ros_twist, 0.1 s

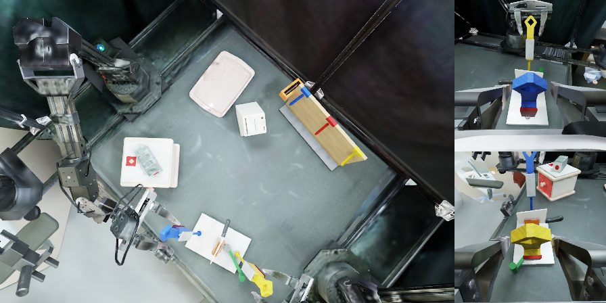R -140 -246 193, -26 86 -44, 96 27 -5, 53. L -212 9 204, 25 -91 -33, -96 -28 4, 53. Camera -29 -15 885, 11 10 -99, 69 -72 0

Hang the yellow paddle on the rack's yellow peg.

right_twist: {linear: {x: -0.006, y: 0.000, z: 0.003}, angular: {x: 0.02, y: 0.02, z: -0.01}}
right_gripper: {position: 0.054}
left_twist: {linear: {x: 0.001, y: -0.004, z: -0.019}, angular: {x: -0.64, y: -0.19, z: -0.03}}
left_gripper: {position: 0.054}
